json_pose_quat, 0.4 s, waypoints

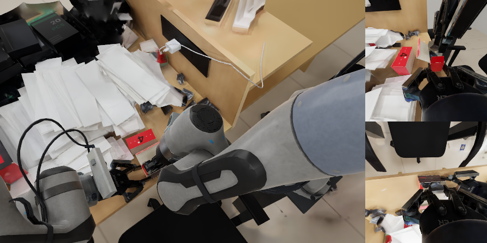R 230 -62 78, 23 28 -93, -2 96 28, 43. L 244 -18 35, -11 -86 -50, -99 13 0, 43. Camera -7 18 810, 38 -29 -88, -59 -80 1
{"right": {"position": [0.230, -0.062, 0.078], "rotation": [0.117, 0.007, 0.983, 0.143], "gripper": 0.043}, "left": {"position": [0.244, -0.018, 0.035], "rotation": [0.374, 0.571, -0.652, 0.329], "gripper": 0.043}}

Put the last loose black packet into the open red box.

{"right": {"position": [0.232, -0.051, 0.064], "rotation": [0.116, 0.018, 0.982, 0.151], "gripper": 0.002}}
